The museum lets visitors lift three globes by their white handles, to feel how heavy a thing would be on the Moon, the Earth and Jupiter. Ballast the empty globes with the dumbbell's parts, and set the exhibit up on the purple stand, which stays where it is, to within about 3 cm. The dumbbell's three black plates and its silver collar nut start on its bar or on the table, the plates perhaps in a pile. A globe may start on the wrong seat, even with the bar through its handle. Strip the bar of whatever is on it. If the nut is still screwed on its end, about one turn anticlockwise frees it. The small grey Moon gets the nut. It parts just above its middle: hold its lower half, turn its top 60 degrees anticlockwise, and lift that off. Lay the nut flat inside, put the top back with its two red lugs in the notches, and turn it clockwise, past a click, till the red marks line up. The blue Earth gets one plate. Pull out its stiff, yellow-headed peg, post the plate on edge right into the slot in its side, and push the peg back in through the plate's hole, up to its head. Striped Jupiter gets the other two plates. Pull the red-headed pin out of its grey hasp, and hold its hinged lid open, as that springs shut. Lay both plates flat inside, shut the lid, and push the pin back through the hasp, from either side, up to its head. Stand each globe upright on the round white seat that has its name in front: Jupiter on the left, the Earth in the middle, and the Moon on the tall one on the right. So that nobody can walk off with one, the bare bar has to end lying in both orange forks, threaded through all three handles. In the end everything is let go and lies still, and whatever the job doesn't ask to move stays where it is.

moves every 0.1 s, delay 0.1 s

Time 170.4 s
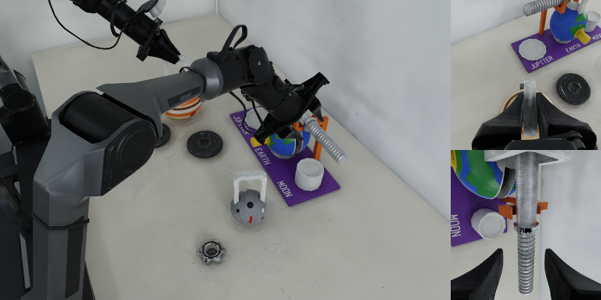C545 R539623390560576524570435530047 L468623455574567493490501400014

L499504499499500501487
L499503499
L499503499
L499503499
L499503499
L499503499
L499503499
L499502499
L499502499
L499502499
L499502499
L500502499
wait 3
L497489501
L495476503
L485477508500506500490
L477480510501511499490
L476480512502512496490
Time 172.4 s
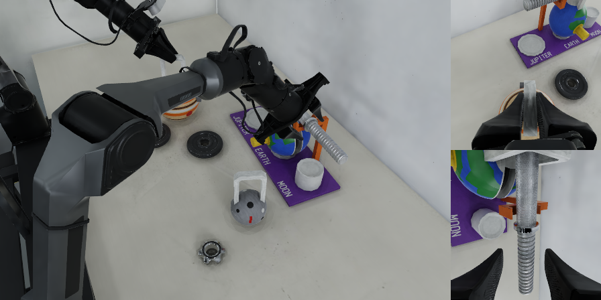C545 R539623390560576524570435530047 L464623456571570490488498401014

L484480509503510495490
L491486507503506495490
L496490506502503495490
L499493507502501495490
